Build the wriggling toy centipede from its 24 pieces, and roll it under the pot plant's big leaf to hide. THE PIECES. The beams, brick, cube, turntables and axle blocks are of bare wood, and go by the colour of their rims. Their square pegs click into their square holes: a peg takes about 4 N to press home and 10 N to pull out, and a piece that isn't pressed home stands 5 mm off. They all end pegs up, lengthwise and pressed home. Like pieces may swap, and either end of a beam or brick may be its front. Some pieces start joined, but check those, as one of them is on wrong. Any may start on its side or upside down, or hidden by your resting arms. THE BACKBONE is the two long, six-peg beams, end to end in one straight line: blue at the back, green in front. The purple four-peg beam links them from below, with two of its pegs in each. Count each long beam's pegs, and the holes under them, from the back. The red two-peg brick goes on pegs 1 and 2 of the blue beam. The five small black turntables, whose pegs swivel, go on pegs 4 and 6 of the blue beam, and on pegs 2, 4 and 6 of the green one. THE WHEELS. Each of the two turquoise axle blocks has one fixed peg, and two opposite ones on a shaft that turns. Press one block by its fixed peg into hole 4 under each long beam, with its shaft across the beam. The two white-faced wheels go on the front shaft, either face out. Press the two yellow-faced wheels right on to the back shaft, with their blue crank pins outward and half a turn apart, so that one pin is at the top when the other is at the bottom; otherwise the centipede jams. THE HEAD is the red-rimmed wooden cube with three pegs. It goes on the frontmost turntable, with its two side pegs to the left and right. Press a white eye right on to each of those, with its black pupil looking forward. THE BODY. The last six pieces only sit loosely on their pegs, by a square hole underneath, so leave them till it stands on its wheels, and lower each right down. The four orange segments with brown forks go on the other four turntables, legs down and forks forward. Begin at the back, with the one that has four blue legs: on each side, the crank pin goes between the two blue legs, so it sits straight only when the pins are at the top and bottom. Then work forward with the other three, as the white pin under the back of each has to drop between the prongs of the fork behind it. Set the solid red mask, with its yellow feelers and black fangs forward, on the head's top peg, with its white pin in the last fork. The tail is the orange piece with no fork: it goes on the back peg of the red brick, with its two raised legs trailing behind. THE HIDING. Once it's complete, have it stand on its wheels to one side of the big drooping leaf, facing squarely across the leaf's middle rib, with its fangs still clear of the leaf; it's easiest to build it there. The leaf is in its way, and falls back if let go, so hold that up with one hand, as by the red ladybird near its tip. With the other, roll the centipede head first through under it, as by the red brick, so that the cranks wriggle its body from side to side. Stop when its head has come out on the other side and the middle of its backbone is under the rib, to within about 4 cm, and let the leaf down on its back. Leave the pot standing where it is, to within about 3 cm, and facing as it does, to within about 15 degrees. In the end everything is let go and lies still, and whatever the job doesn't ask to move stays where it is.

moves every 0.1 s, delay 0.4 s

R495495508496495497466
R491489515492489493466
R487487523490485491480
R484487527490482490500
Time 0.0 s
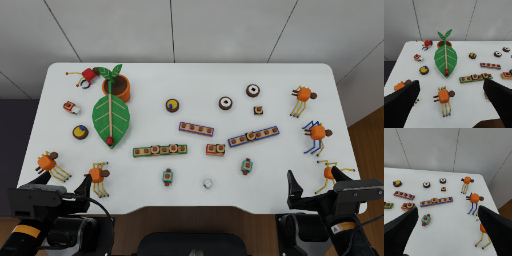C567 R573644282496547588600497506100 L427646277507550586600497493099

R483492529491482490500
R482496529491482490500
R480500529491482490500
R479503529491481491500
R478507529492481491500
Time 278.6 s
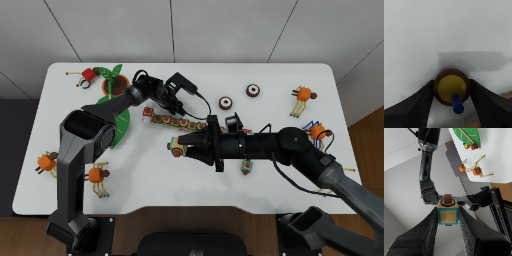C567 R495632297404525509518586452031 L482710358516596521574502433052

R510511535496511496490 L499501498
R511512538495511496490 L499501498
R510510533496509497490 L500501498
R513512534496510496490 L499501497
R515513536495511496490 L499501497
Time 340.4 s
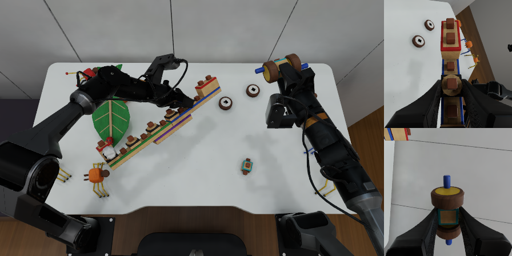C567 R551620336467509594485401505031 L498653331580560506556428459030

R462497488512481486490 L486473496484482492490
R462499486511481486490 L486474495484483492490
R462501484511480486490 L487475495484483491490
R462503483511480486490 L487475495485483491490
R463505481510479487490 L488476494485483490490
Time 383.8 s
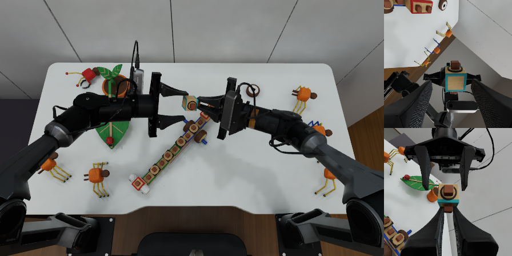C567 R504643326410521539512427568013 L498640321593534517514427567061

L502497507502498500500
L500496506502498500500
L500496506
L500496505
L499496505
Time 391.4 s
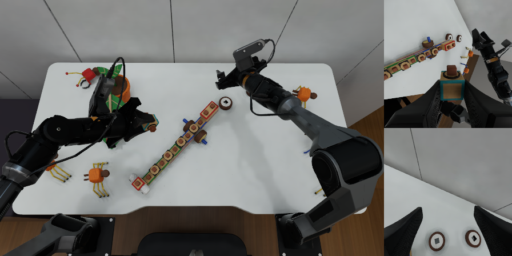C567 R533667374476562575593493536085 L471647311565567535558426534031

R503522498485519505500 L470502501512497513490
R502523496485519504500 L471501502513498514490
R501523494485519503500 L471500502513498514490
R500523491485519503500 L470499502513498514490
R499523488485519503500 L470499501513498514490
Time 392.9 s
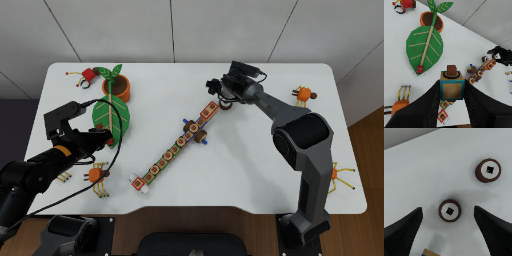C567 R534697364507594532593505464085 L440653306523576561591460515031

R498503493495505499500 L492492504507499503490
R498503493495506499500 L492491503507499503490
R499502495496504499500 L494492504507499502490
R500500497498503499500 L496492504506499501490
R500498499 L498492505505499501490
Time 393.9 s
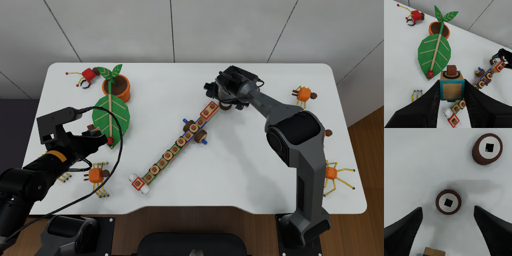C567 R533700360510597522589502454085 L435653306515574566594469513031

R501498500 L501492504504499498490
R501498501 L500492504504499499490
R501498501 L501492504504499499490
R501498501 L501492505504499498490
R501499501 L501492504504499498490
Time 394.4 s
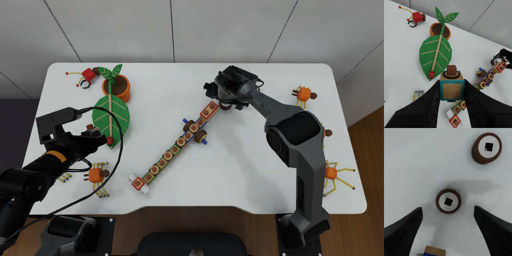C567 R533700360510597522588501453085 L435653306515574566594469513031

R501498501 L500492504504499499490
R501498501 L501492504504499498490
R501499501 L501492505504499498490
R501499501 L501492504504499498490
R501499501 L501492504504499498490
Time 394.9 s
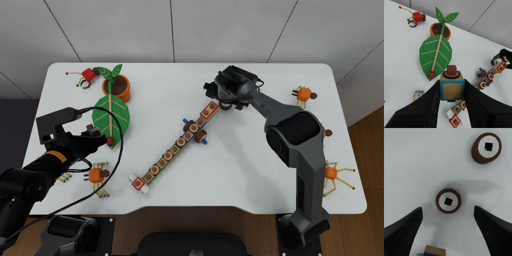C567 R533700360510597522588501453085 L435653306515574566594469513031

R501499501 L501492504504499498490
R501499501 L501492504504499499490
R501499501 L501492505504499498490
R501499501 L501492504504499498490
L500492504504500499490
L501492504504500499490
L501492504504500498490
L502492504504499498490
L502492504504499498490
L501492504504499498490
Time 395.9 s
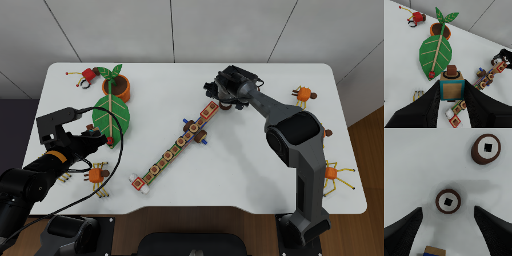C567 R533700360511597522588501453085 L435653306515574566594470513031

L500492504504499498490
L501492505504499499490
R500507502 L501495502503500499490
R501514504501500500500 L500498501501500500490
R501515504 L499499501
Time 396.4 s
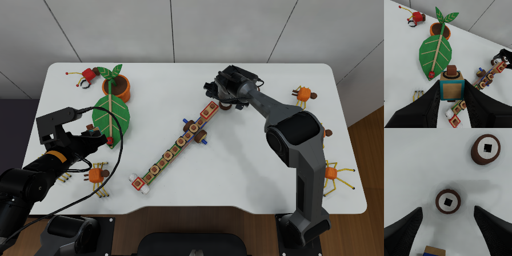C567 R533700360511597522588501453085 L435653306515574566594469513031

R501515504 L500498501
R502515503 L500497502
R503515503 L501496502
R503512501 L501495502
R503511501 L501495502
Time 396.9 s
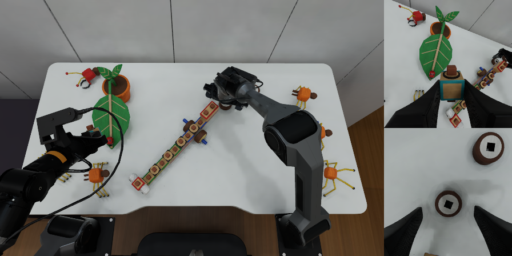C567 R533703361511597523588501453085 L435654305515574565595470513031

R503511501 L501495502
R503512502 L501495503
R504513502 L502495503
R504510501 L502495503
R504507501 L502495503
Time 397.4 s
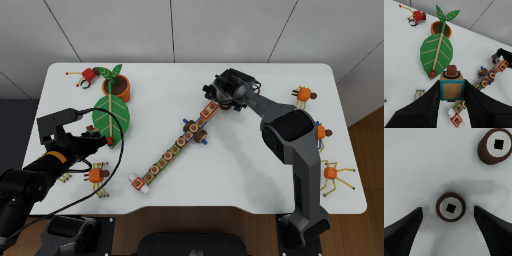C567 R532706362511597523589501454085 L435654305514575565595471513031

R504505501 L501495503
R504505501 L501494503
R505505500 L501494503
R505504500 L501495503
R504504500 L501495503
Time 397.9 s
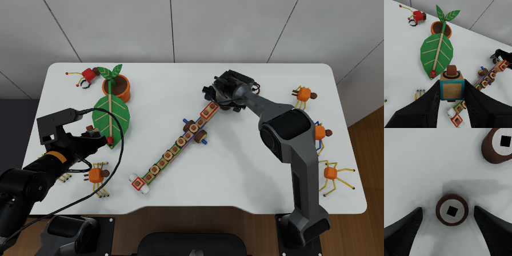C567 R532708362511597523589501454085 L435654305514575565595471513031

R504504500 L501494503
R504504500 L501495503
R504504500 L501495503
R504504500 L501495503
R504504500 L501495503
R504503500 L501494503
R503503500 L501495503
R501502500 L501495502
L501495502
L501496502
L501496503
L501495502
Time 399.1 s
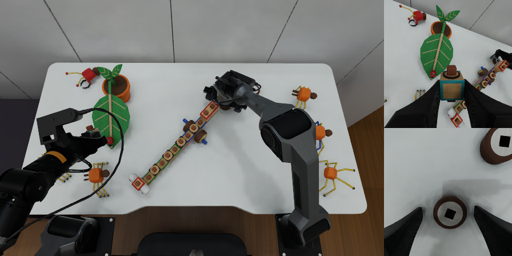C567 R533709362511597523589501454085 L435654305514575565595471513031

L501495502
L501496502
L501496502
L501496502
L501496502
L501496502
L501496502
L501497501
L501498501
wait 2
R500500500501500499460 L500498500
R500500500501500499460 L500498499499501501490
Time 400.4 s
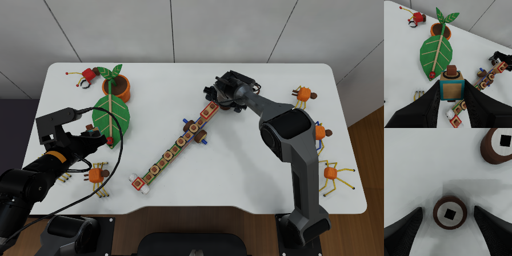C567 R533709362511597523589501454085 L435653306515573566594469513031

R500500500500500500460 L500498499
R500499500500500500460 L500498499
R499499500500499500460 L500498499
R498499499500499500460 L500498500
R498499499500500500460
hold
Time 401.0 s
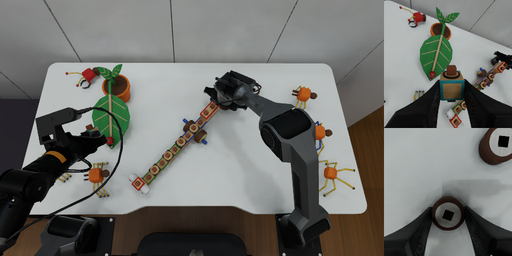C567 R534710362512597523588501453051 L435653305515574566594470513031

hold
R499484499500499500490 L506499501498500497490
R499469499 L512500502495500493490
R499470500 L512500502496500493490
R495461499502495501490 L512502502494500493490
R491456498503491501490 L513504502493500494490
R488450495503489501490 L514504503493501493490
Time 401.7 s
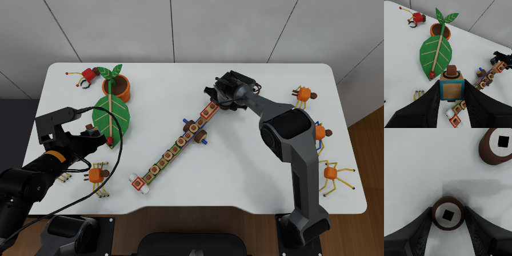C567 R534708362512597523588500453051 L436652306516573566594468513031

R485449492503486501490 L515504503493500492490
R482449490504484501490 L516504503492500491490
R483454491504484501490 L514503503493500493490
R483455489504482500490 L516503503492500492490
R483455486504481499490 L518503503492500491490
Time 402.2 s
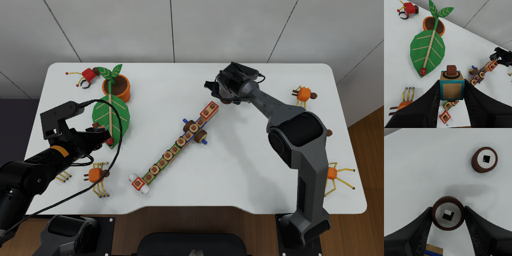C567 R533693361510596526593501462051 L441652307524576561590460515031

R486465488503484499490 L515503502493500493490
R485464486504483499490 L516503502492500492490
R485463484504481499490 L518502503491500491490
R484460480505478498490 L522502504490500489490
R483459478506476498490 L523502504490500489490
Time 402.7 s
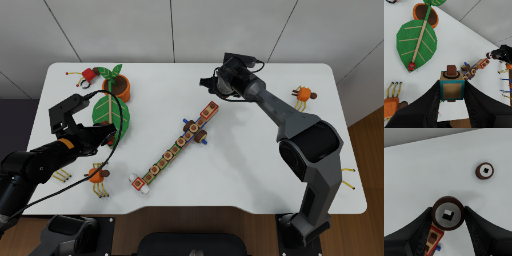C567 R527677358504594533599501485051 L447652308532577555586452518031

R484462478506476498490 L524501504489500489490
R485463478506476497490 L524501504489500489490
R486465478507476497490 L524501503489500488490
R487466477507476497490 L524500503489500488490
R487468477507476497490 L524500503490501488490
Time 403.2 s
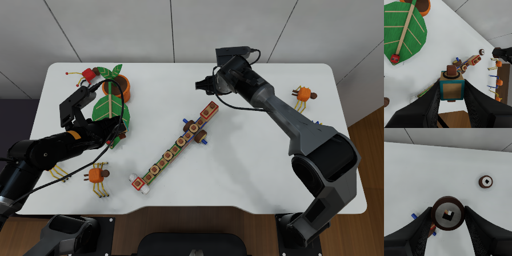C567 R522663352496592540599498513051 L454652310542578546579444523031

R487469477508477497490 L524500504490501489490
R487470477509477497490 L524500504490501489490
R487470477509477497490 L524499504490501489490
R487471479510477497490 L524499504490501489490
R488471479511477497490 L525498504490501489490
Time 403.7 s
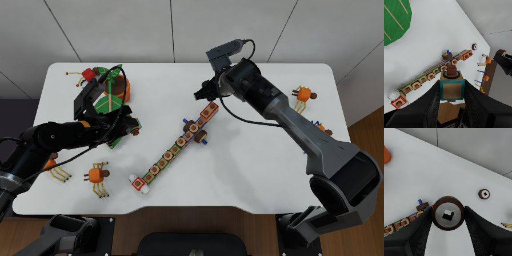C567 R518651344488588545590491543051 L463652312554576537569435532031

R489473479511477497490 L525498504490501489490
R489474479512477496490 L524498504490501489490
R489475479512477496490 L524498504489501489490
R489475479512477497490 L524498504490501489490
R491476479513478496490 L524498504490501489490
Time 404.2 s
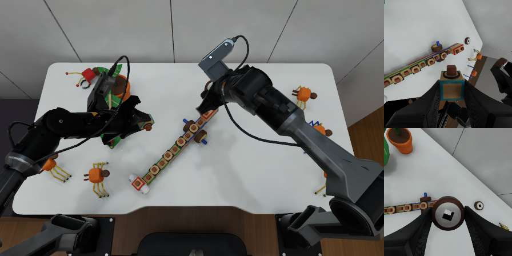C567 R515642336479584551572479566051 L472650315565571528559430540031

R491477479513478496490 L524497504490501489490
R490479479513478497490 L524497505490501489490
R491480480514478496490 L524497505490501489490
R491482480514479496490 L524497504489501489490
R491483480514479497490 L524497504489501489490
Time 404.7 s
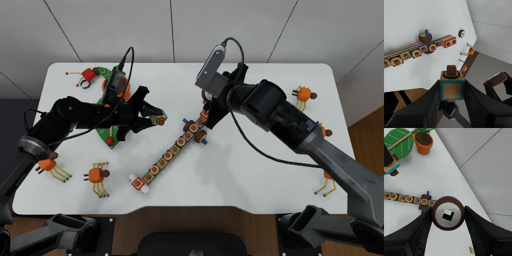C567 R512635328469578555548463580051 L480649318574564521548427549031

R492484480515480497490 L523497505490500488490
R492485481515480496490 L523497505489500488490
R491488481515480496490 L523498505490500488490
R491491483516480496490 L524498505490501489490
R491497484517480496490 L524499504490501489490
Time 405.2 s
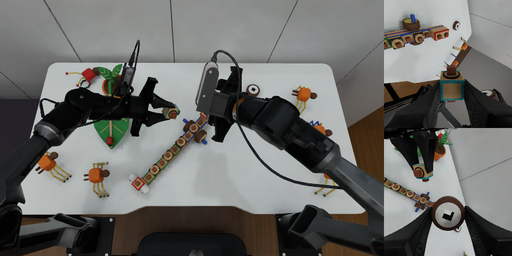C567 R511630321459571557521446582051 L489647322582555516537427558031

R490502485517480496490 L524500503490500489490
R490506491513485497490 L519499498493501491490
R491506497509490499490 L513498495495501494490
R493504500505494501490 L509497493497501497490
R494503502504496501490 L506499493498501498490
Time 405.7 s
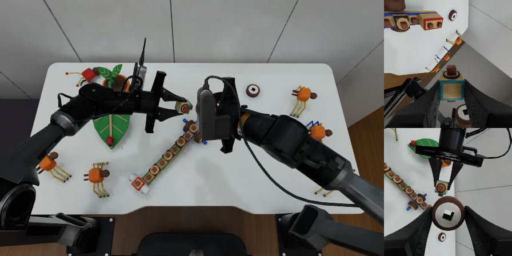C567 R509631314449564558495431572051 L497647325589544511525431567031

R494502501503497502490 L505499493
R495503502502498502490 L504499494
R495505503 L504499494
R495506503501498501490 L503499494
R495504503 L502499494
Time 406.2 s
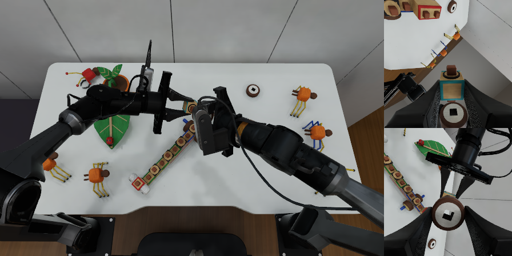C567 R507635313445560557486425565051 L501646324591540510523431569031

R496500502 L501499495
R497498501 L501499495
R497497501 L501499496
R497497501 L501499496
R498497500 L501499496
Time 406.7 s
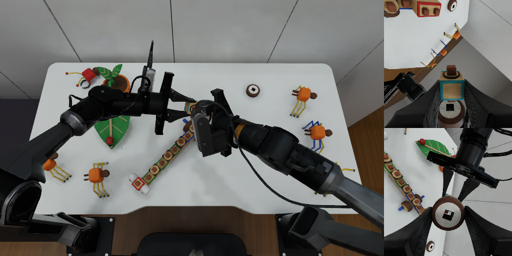C567 R506638314444560557484424564051 L502646323591540510523431569031

R498497500 L500499496
R497497501 L500499496
R497497501 L500499496
R497497501 L500500496
R497497500 L500500496
R498497500 L501500497
R498497500 L501499497
R497497501 L501499497
R497497501 L501499497
R497497500 L500499498
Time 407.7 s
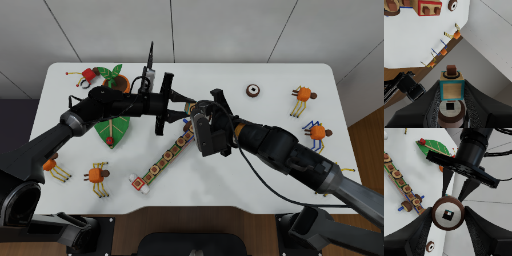C567 R506638314444560557484424563051 L502646323591540510522432570031

R497497500 L500500498
R498497501 L500500498
R497497500 L500500498
R497497500 L500500498
R497497500 L500500498
R497497500 L500500498
R497497500
R498497500
R498497500
R498498500
R498498500 L501498497499500499490
R498497501 L502496496
R498498501 L503495494499499498490
R498498500 L503495494
R498497501 L502497497
R498498501
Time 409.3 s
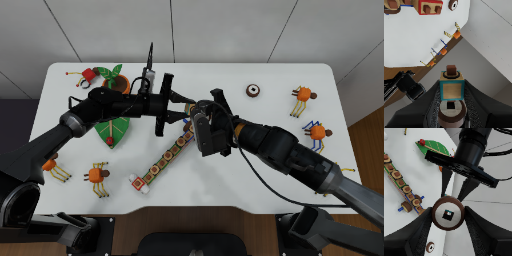C567 R506638314444560557484424564051 L502645322591539510522432570031

R498498501
R498498500
R499498500
R499498501
R498498500
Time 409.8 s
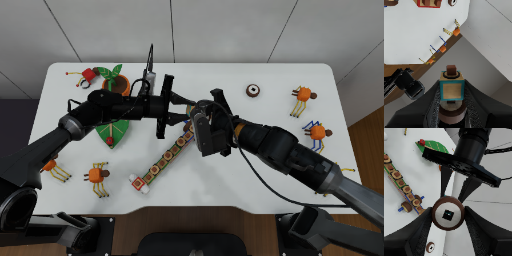C567 R506638314444560557484424564051 L503644320592538510520432571031

R498497500
R498497500
R498498500
R498498500
R498498500
R498497500
R498498500
R498498500
R499498500
R499498500
R499498500
R499498500
R499498500
R499498500
R499498501
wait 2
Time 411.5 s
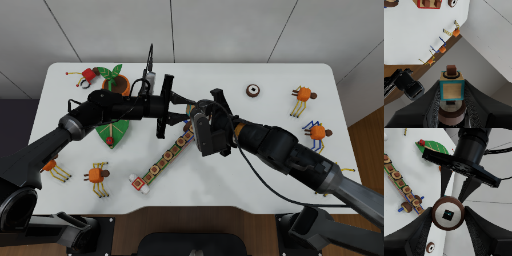C567 R505638314443560557485425564051 L503644321592538510520433571031

L500500499501499501490
L499500498
L499500498
L499501498
L499502498
L499503498
L499503498
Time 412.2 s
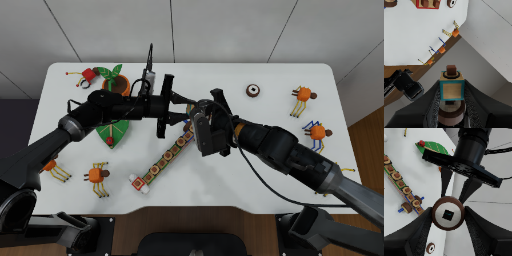C567 R505638314443559557485425564051 L503643321592538512519432570031

L499503498
L499502498
L499502498
L500502499
L500502499
L500502499
L499502499
L499502499
L499502499
L499502499
L499502499
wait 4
L500500500501499501490
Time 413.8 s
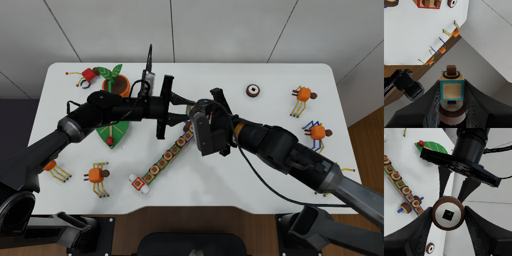C567 R505637314443559557485424564051 L503644320592538511520432571031

L500499500
L501499499
L502499498
L502499498
L502499497
L501499497
L502498497
